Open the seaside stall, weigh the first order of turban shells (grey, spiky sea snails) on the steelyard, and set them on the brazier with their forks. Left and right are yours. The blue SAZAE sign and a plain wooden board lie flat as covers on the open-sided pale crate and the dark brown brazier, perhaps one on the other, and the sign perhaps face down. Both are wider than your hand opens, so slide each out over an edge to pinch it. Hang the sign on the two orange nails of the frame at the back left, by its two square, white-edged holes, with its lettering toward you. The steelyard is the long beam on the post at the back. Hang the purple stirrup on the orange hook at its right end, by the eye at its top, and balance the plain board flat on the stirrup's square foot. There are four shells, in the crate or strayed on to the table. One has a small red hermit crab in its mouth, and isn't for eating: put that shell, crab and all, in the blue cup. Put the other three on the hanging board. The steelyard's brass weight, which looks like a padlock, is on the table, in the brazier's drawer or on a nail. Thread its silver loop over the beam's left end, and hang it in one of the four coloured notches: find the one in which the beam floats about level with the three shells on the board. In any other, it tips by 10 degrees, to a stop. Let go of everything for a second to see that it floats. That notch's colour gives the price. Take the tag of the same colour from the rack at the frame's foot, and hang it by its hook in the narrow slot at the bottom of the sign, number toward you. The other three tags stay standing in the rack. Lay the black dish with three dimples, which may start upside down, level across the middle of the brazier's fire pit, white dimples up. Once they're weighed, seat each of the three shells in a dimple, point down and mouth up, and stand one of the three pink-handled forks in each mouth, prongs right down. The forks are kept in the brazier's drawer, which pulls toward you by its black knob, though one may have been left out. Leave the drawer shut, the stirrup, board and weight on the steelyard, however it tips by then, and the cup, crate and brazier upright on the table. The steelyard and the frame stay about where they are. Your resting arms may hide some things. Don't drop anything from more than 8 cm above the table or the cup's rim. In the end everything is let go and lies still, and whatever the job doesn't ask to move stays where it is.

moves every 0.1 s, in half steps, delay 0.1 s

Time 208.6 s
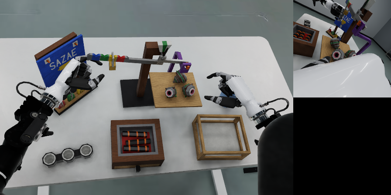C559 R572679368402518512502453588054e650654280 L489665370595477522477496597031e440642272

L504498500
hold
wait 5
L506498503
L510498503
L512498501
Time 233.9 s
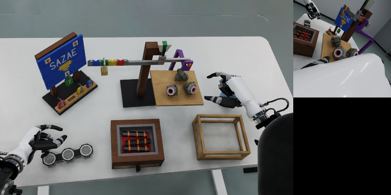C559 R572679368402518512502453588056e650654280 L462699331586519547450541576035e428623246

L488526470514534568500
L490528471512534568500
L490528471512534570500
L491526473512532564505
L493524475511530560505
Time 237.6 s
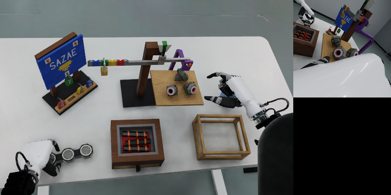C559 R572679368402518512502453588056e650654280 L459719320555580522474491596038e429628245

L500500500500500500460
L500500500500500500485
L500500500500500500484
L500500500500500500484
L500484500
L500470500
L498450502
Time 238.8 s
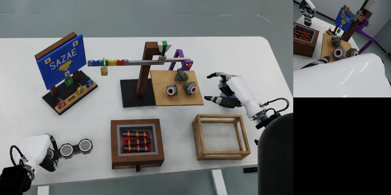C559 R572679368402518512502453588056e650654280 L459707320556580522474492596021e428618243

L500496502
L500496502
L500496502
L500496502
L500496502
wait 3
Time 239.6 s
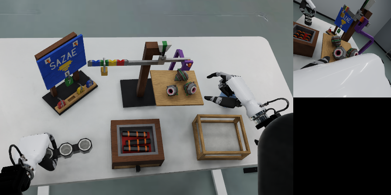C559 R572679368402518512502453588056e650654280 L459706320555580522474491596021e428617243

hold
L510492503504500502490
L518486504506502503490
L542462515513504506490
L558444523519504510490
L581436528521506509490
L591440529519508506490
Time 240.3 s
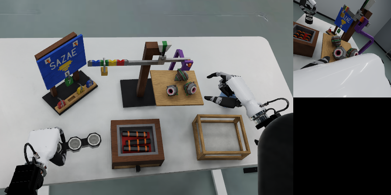C559 R572679368402518512502453588056e650654280 L467698323550582529478480595021e428619244

L604460525508510501490
L610476524500512496490e527636475
L619506513489514491490
L626542493473512487490e594702475
L627538497476512483490e613674502
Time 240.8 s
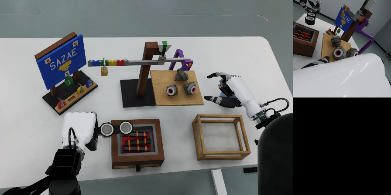C559 R572679368402518512502453588056e650654280 L491690331550583526489476597021e434642244

L620524509482512482490
L585512510488508486490
L557500511495504489490e563550516
L530500506497502494490
L514502502
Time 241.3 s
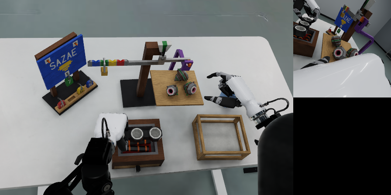C559 R572679368402518512502453588056e650654280 L511694331558580512495489599021e454667246

hold
hold
hold
L500510500
L500518500
L498522500e521514478
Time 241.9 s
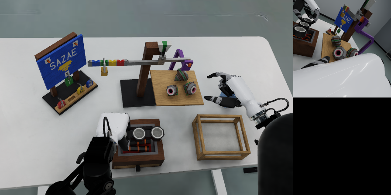C559 R572679368402518512502453588056e650654280 L512695332559580511496489599021e455668246

L496524500e527518473
L505522495499500496490
L505518495
L500514498e522512483
L499514496e528514483
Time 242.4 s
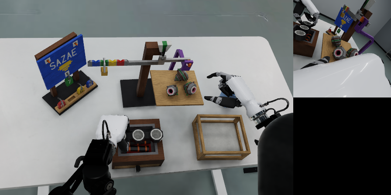C559 R572679368402518512502453588056e650654280 L511699333559580512496488599021e459670243

L505510495
L504506497
L500504496498500500514
L500504496498500500510
L500504496498500500509
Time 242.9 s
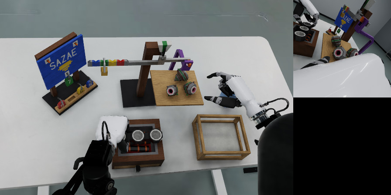C559 R572679368402518512502453588056e650654280 L511700332560579512496489599022e462672241

hold
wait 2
L500500500500500500506
L500500500500500500506
L500500500500500500505
hold
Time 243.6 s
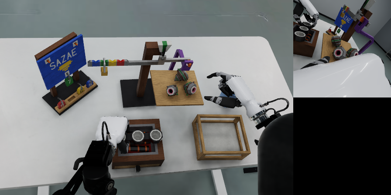C559 R572679368402518512502453588056e650654280 L512701332560579511496489599025e462672241

hold
hold
L500500500500500500516
L500500500500500500516
L500500500500500500509
hold
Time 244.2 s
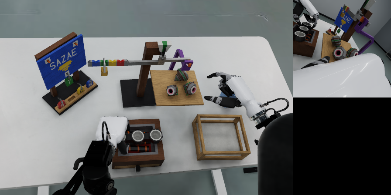C559 R572679368402518512502453588056e650654280 L512701332560579511496489599038e462672241

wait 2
L496486500
L490472499
L486454500
L484446500e511506507
L488456501e513508508
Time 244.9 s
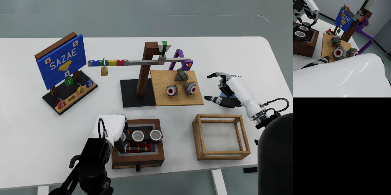C559 R572679368402518512502453588056e650654280 L509695331560580511495490599038e462672241

L500472500
L500486502
L501492504
L502494502
L502496502
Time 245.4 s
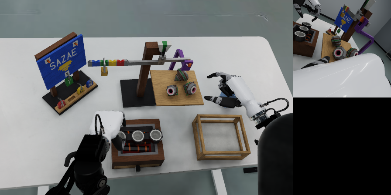C559 R572679368402518512502453588056e650654280 L508691331560580511495490599039e463673242

L502496502
L500496502
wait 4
L502496496495498491500
L505494491490498483500
L515490480480496463500
L522486468470494446500
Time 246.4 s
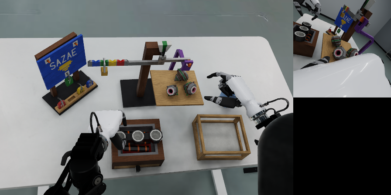C559 R572679368402518512502453588056e650654280 L509687330570571507493497600039e463673242

L527484463464492435500e502500486
L529482461462492431500e406452476
L509490461457488436500
L493502459454488444500
L509500459455486440496e475476459
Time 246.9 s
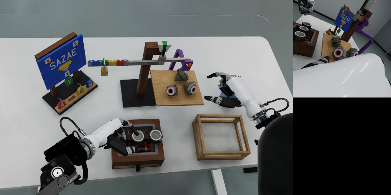C559 R572679368402518512502453588056e650654280 L517680321598522497496531595039e458669237

L515500460453486438500e477474455
L509506461453484442500
L508510465451482442500
L510516469449478441500e493480457
L507522475447476443500e487474462
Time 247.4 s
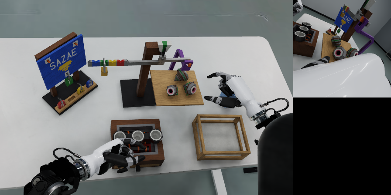C559 R572679368402518512502453588056e650654280 L522677312591461516515567573039e456665226

L492534483443474453500
L491538489441474453500
L497538492442472451500e501488474
L499538492441472453500e493484479
L491542493441474456500
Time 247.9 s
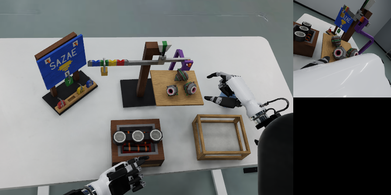C559 R572679368402518512502453588056e650654280 L520683311558445560538584540039e456662219

L495542491441474454500
L501542492439474452500e504494484
L503542492439474452500e497492492
L497544494441476456500
L501544494441476454500
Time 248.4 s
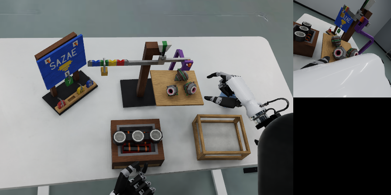C559 R572679368402518512502453588056e650654280 L518693311521471593567574508039e458661215

L505542493441476453500e514502488
L507540493441474453500e511500489
L503540494441476454500
L505538495441476453500
L505538495441474453500
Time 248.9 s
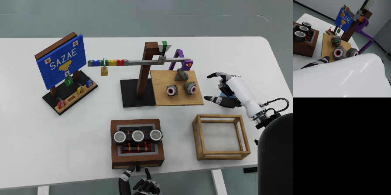C559 R572679368402518512502453588056e650654280 L518704310497516599591542496039e462662212

L507536495441474453500
L507534495445476455500
L509530495451478458500e509508505
L506522497465484470500e486504514
L500514500480492483500
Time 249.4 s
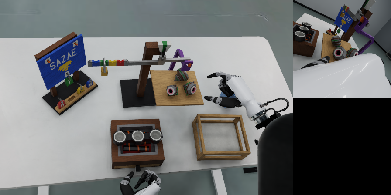C559 R572679368402518512502453588056e650654280 L519713309494562578600502506039e469664209

L498508500491496493500
L500504498e491500505
Le491500505
hold
hold
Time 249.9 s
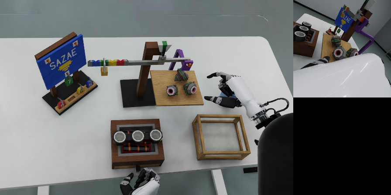C559 R572679368402518512502453588056e650654280 L520715308495567574600498509039e467664211

hold
L500504504
L499508508
L499508510
L501504508e480502518
L501504508e477502521
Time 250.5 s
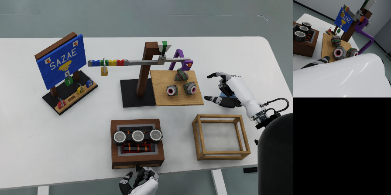C559 R572679368402518512502453588056e650654280 L520716310495568573600497509039e466665213

L495508509
L497510510
L501506506
L503506506
L503506508e490504517
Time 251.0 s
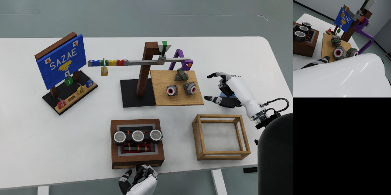C559 R572679368402518512502453588056e650654280 L519718312494567574600498509039e464665216

L503508508e488504519
L497506510
L498504504
hold
hold
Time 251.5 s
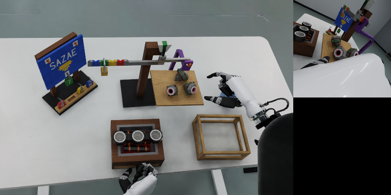C559 R572679368402518512502453588056e650654280 L519719313495567574600498509039e463666219

hold
L502502500500502500462
L502502500500502500462
L500500500500500500492
L500500498500500500492
L500500498500500500492
L502500484
L504500470
